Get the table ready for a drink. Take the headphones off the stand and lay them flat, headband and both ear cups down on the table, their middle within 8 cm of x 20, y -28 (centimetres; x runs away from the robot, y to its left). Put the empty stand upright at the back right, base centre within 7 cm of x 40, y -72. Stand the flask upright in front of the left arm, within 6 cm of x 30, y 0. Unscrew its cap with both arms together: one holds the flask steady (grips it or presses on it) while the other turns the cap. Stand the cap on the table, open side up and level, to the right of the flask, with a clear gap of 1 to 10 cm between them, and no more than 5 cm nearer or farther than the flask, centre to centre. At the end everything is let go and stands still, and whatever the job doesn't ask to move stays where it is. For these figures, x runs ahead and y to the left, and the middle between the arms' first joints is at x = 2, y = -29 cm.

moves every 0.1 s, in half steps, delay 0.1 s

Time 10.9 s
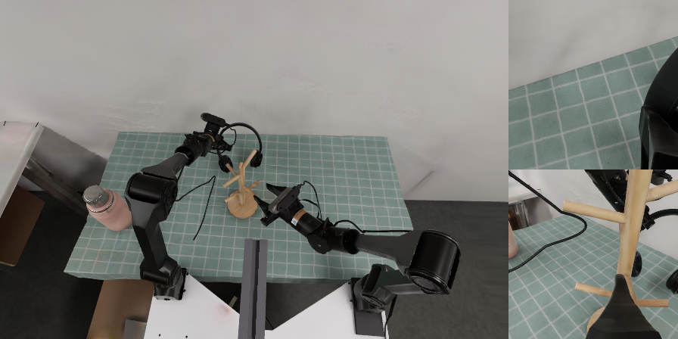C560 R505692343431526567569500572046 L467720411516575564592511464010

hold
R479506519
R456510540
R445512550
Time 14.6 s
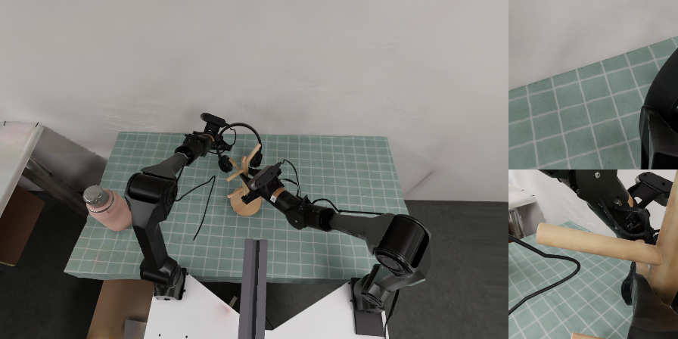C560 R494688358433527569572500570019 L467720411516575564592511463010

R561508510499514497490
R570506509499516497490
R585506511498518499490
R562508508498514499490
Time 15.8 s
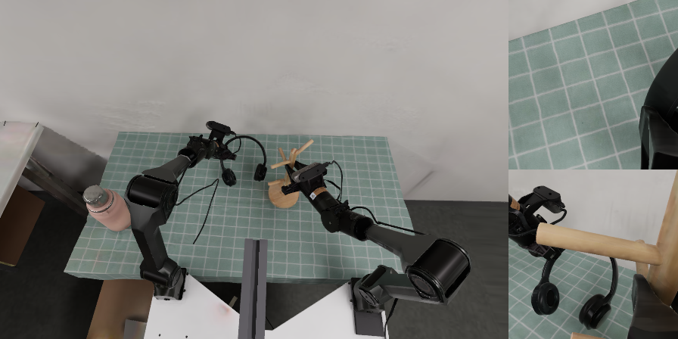C560 R529686365455525586588500547019 L472724398517586548592504460010

R557514504495512498490 L527512440478502499491
R566518503495512498490 L530514432476502500491
R581520505495516498490 L535518421471502500491
R556520503493510497490 L525514439478500501491
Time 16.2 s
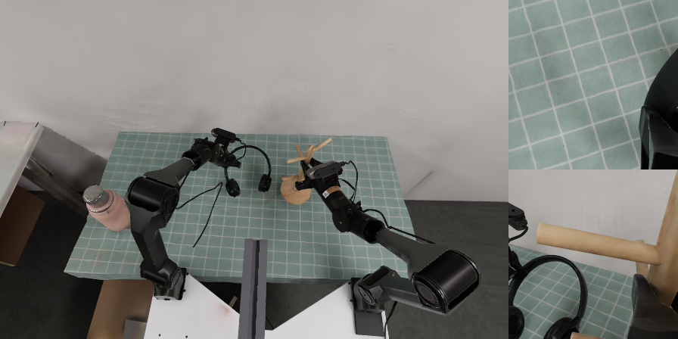C560 R541685367463524590593500538019 L477726389518591536591499459010

R556518503493510497490 L524514436476500500491
R566518505492514499490 L526514431474500499491
R580518507494516499490 L534518419470502500491
R556520503492512499490 L526514435478502501491
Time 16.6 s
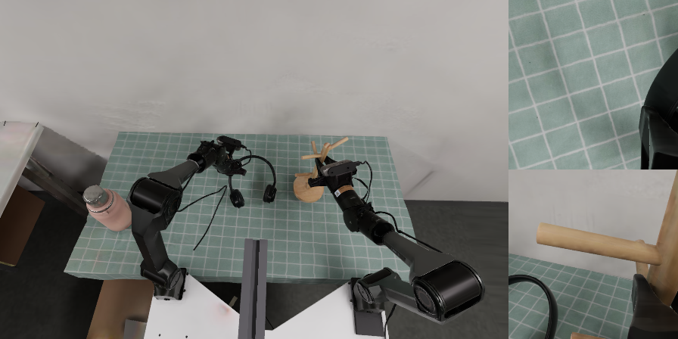C560 R553685369471524593596500529019 L481729379518595524591493459010

R556520503492510499490 L525514434476502500491
R566520505492514499490 L524516430473502501491
R583520506494518499490 L529520419468502503491
R557522504494512499490 L523518434474502504491
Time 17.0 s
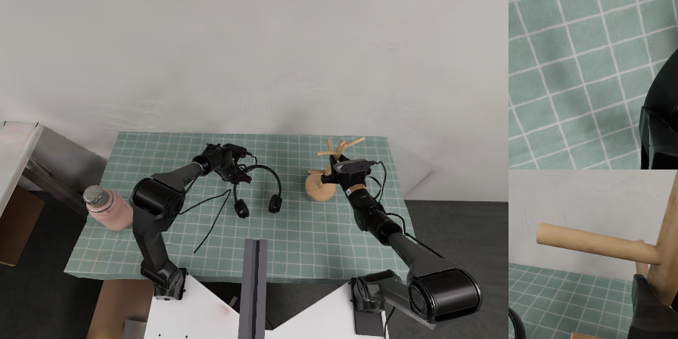C560 R564685371480524595598500521019 L485730370518598512591488460010

R557520504494512499490 L520522435472502503491
R565516507496514500490 L522526431470502504491
R581516510496518500490 L526528422467504505491
R556518507496512500490 L519520438474504504491
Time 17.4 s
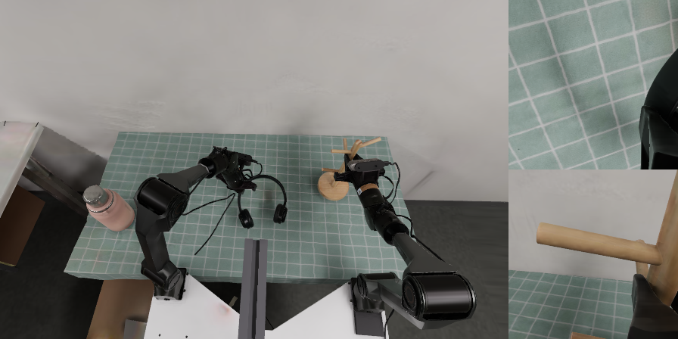C560 R576685372489525596599499511019 L490733361517598500591484461010

R558520508493512501490 L516520444474502504491
R567518512495514502490 L516522444472502505491
R581518514495518502490 L519526436467502505491
R556516512495512502490 L516520450474504504491
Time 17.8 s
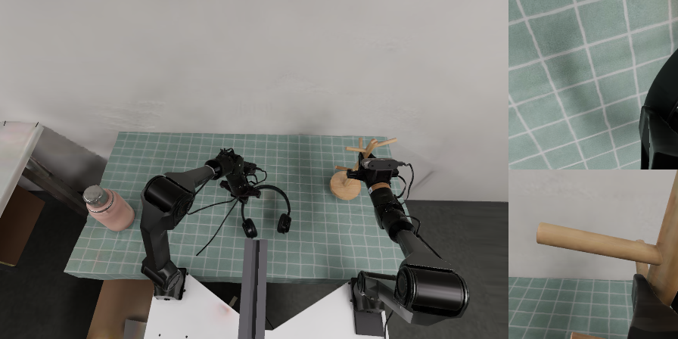C560 R587686373498525597600499502019 L493736353516598487591480463010

R558514512495512502490 L511528461475504502491
R568514515497514503490 L507538470477504503491
R583516515497518503490 L505548469474504504491
R559516511497512503490 L501536474479504504491
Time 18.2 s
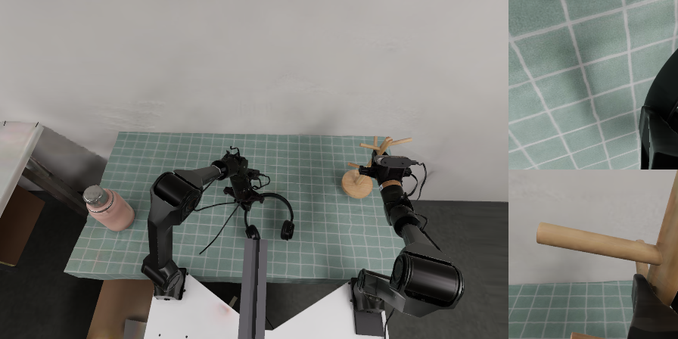C560 R599686375506525597600499494019 L495742349515596475591477466010

R554524511497512503490 L498534479486504502491
R554530511496512505490 L498532486491504500491
R556532512496512505490 L497532488494504499491
R551528509497512503490 L496530489
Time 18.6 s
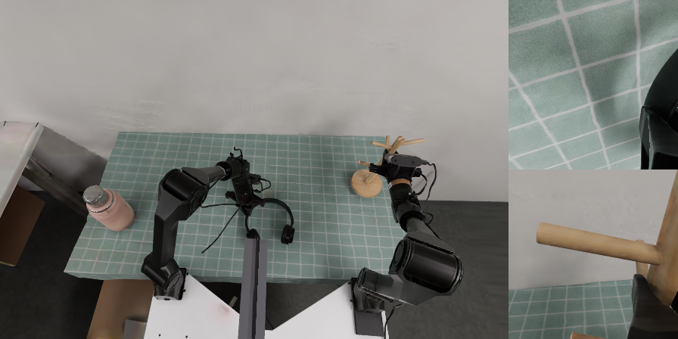C560 R608688376513525596599500487019 L496747347514594470591476467010

R534532506497508503490 L494522489
R520534504497506501490 L493514486495504502491
R514536502 L494508484495504502491
R511536500 L494506484495504502491
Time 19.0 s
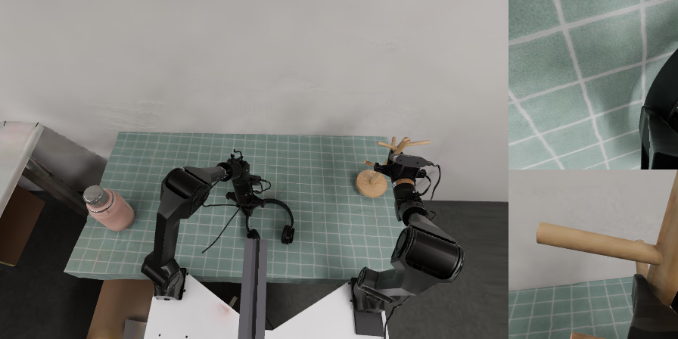C560 R613691378516525595599499483019 L496750347515594470591475467010

R507538499496502505490 L493506486495504502491
R508540497494504504490 L493506486495504502491
R508540497494504504490 L493504486495502502491
R508538497494504504490 L494502489
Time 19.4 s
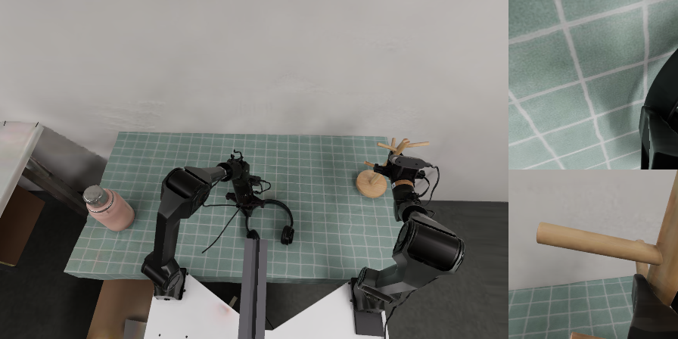C560 R614694378517525595598499483019 L496750347514594470591476467010

R504532495494502504490 L497500492
R502526495496502505490 L498500495
R502524496496502505490 L499500497
R502522496494502504490 L499500497
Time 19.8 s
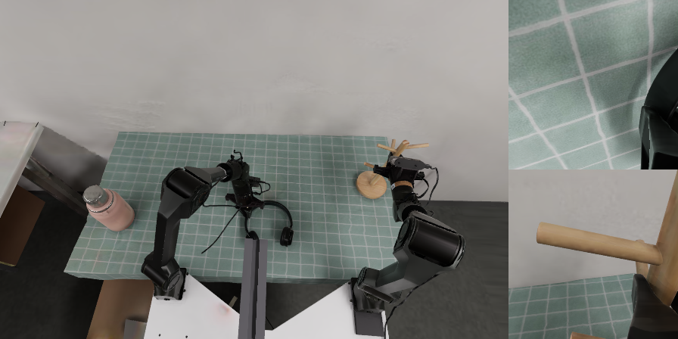C560 R614695378517525595598499482019 L495751346514594468591476467010

R502524495494502504490
R502522495494502504490
R502520496495502502490
R502514496
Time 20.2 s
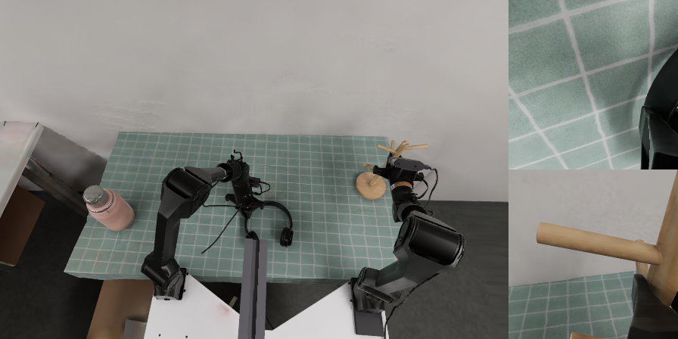C560 R615697378518526595598500482019 L495751346514594468591476467010

R501508498
R498508499
R498508499
R498508499
R498506499
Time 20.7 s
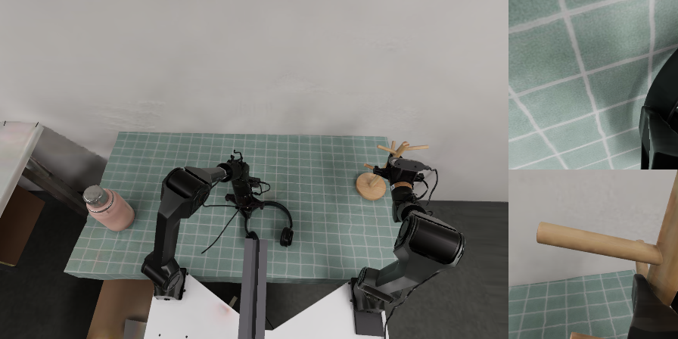C560 R615697378518526595598500481019 L495751346513594468591476467010

R498506499
R498506499
R498506499
R498506499
R498504499
R501504498
R501504498
R498504499
R498504499
R500504500
R501504498
hold
R500504500499500502531 L500498500500500500531
R500504500499500502531 L500500500500500500531
R500502500499500502524 L500500500500500500521
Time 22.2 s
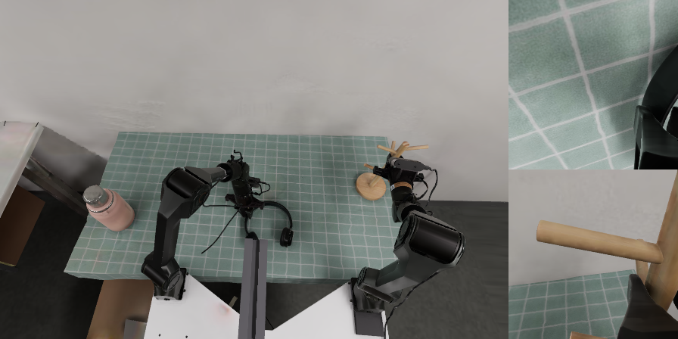C560 R615697378518526595598500481035 L495751345514594467591475467027

R500498500500500500505
hold
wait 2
R493492471 L495474507503502499500
R486488442 L489446510503504497500
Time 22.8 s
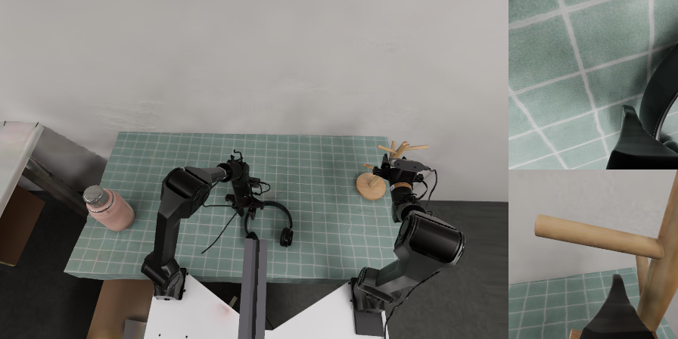C560 R615698377518527595598500481050 L495750345514593467591475467039

R482484422 L485424513503506497500
R467472435504494495500 L468422519509512495500
R453462453508490492500 L452428520514518493500
R442456463511488490500 L440434522515522491500
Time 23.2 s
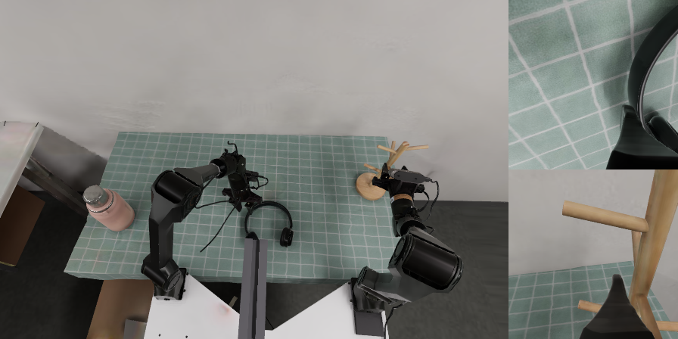C560 R611695367517526595598499483050 L492739347516594469589473464039

R456468476508492492500 L452456514511518496500
R450474489507490494500 L445464511510518498500
R440476498508486497500 L436466511512518497500
R428474501508482497500 L424460514515520496500
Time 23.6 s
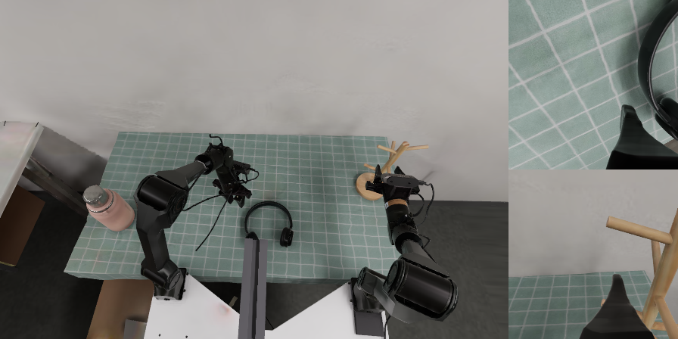C560 R602690363511521597599496490050 L484731350518595474584471454039

R447478501508488497500 L440470513513516499500
R445484500505488498540 L438472512513516501540
R437490499504484500540 L430472511514516502540
R424492499505480502535 L418468512517518501540
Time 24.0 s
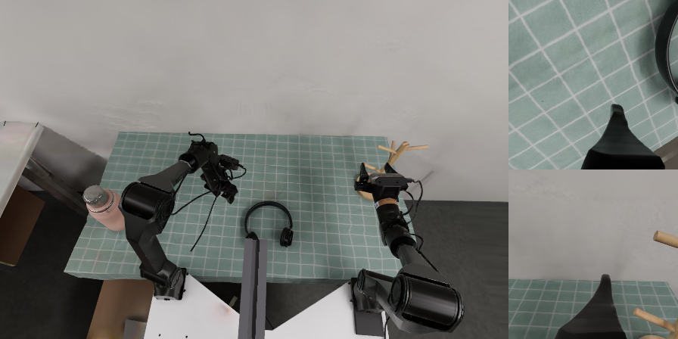C560 R590687364501518598600496499075 L474725353519596480579473445064

R444492499504486502515 L436476511513514501526
R443494496504484502505 L435478508514514502513
R436494496504482502500 L429476508515514505500
R425498497503478503500 L418472508517514505500
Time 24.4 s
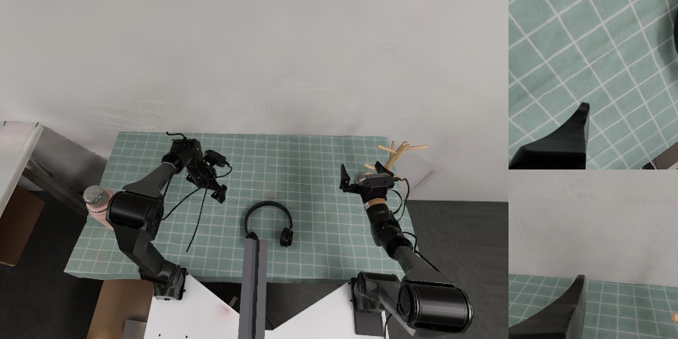C560 R579687364490517598599497511099 L463720355519597487575477437099

R444496497503484503500 L434478506514512504500
R443500496503486503500 L433478503515512506500
R434504497503482503500 L428476501516512507500
R425506497503480503500 L419470501517514510500
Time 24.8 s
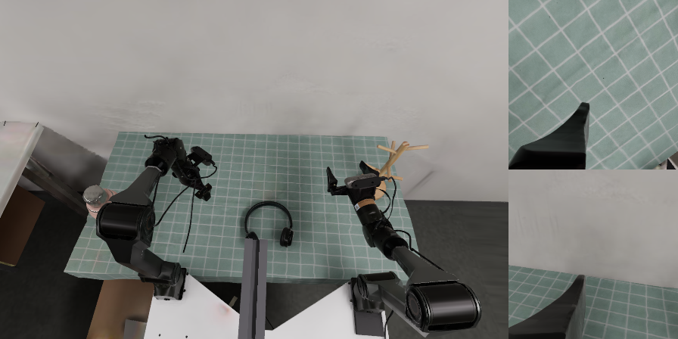C560 R567688363479517596598499522099 L452716356517598495571484431099

R444504499503486503500 L436478502514510508500
R444502497501486503500 L435476498513510510500
R436504496501484503500 L428474495515510511500
R425504497501480503500 L418468492518512514500
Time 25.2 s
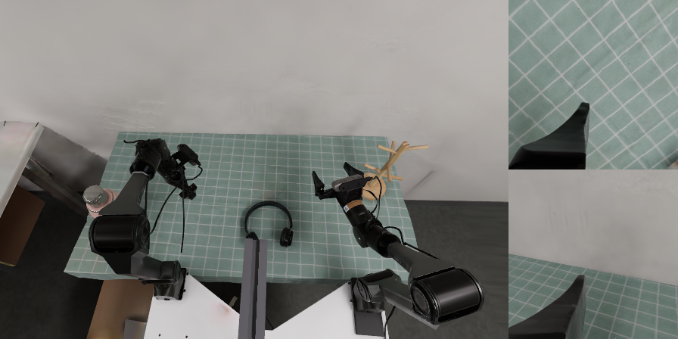C560 R556690362468518593595501532099 L441711356514599503568493427099

R443498501503486503500 L437476494512510512500
R442496498505486504500 L436474491511508514500
R434500497505486502500 L431472489513508515500
R424502495505484502500 L419466486516510518500
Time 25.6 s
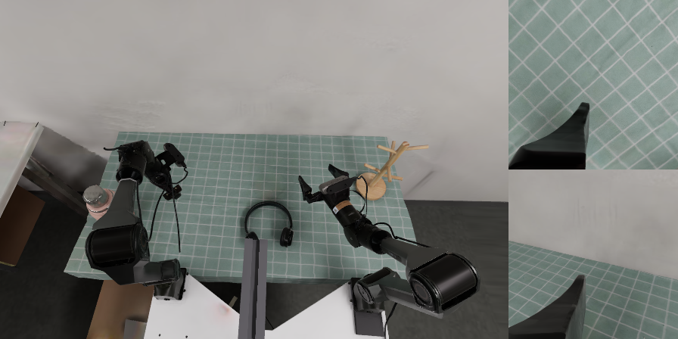C560 R545693360458520589591503542099 L430707356508599511564503424099

R444496499505488502500 L437474490511508514500
R444496497505488502500 L438474488510508517500
R434500495504488502500 L430470485509508519500
R421504491504484502500 L419462482510508522500
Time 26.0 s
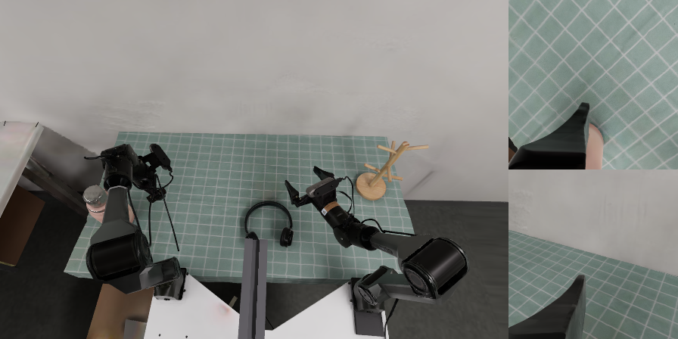C560 R534695358450520585587503550099 L420702353502598518560513421099

R443500496505490502500 L436468487510508517500
R443498495505490502500 L437468485507508518500
R434500491506488501500 L430466485506508520500
R424502488506488501500 L419462480506508522500
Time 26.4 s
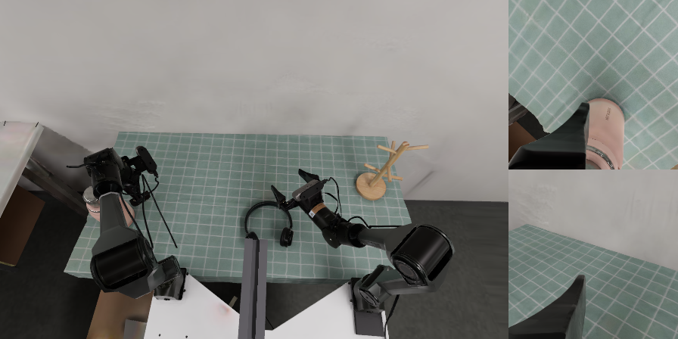C560 R523697356444520580582503557099 L409698350495597523556522420099

R444500493505492502500 L435468484505506519500
R444500493505492502500 L433474484501508518500
R437500490507490503500 L426476480498506519500
R428502486508488501500 L417476479496508520500
